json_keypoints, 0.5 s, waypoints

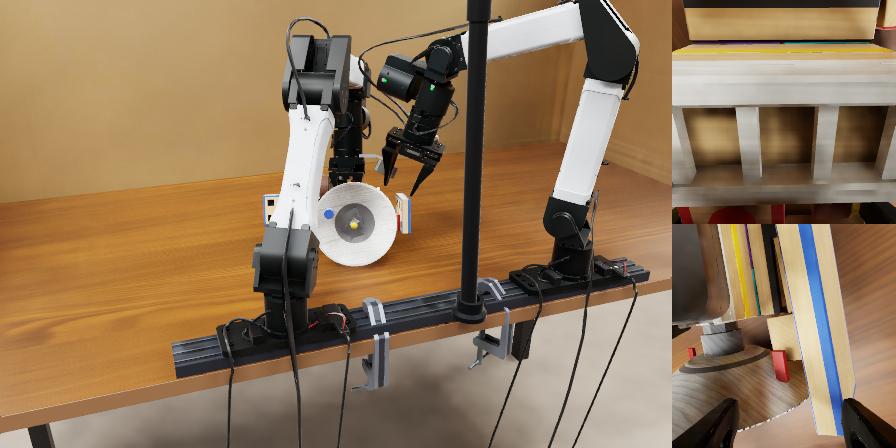R 213 -25 145, 12 26 -96, -58 -76 -28, 49. L 310 44 82, -28 10 -95, -88 38 30, 63. Camera -722 420 517, 87 -30 -40, -33 -95 -1
{"right": {"points": [198.7, -56.6, 259.5, 233.6, 1.0, 154.4, 193.2, -51.5, 134.9]}, "left": {"points": [343.9, 31.7, 196.6, 273.7, 59.4, 94.4, 346.7, 27.8, 69.7]}}

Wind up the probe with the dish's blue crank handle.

{"right": {"points": [195.2, -57.7, 247.3, 228.3, -1.5, 140.7, 187.4, -54.9, 122.6]}, "left": {"points": [343.6, 33.6, 184.2, 292.1, 55.5, 75.9, 329.8, 39.4, 63.3]}}
